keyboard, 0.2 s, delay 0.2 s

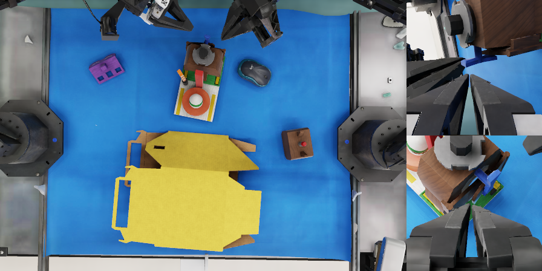R 59 581 243, -63 70 -34, -55 -9 83, 0. L -36 561 257, 81 43 -40, -39 90 20, 0. Camera 722, 0 100 2, 100 0 0

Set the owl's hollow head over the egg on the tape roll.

R> d17 f2 s19 l4 z15 L> a3 r4 s1 i1 q5 z15
